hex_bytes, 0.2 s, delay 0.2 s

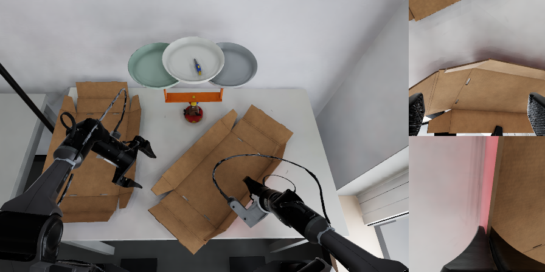R 188 794 239, -8 90 43, -70 -36 62, 3. L -153 727 284, 49 87 -9, 34 -9 94, 94. Camera 850, 3 87 48, 100 -3 0

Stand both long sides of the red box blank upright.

800800800800800800FFF8C37D09308457D97F2000
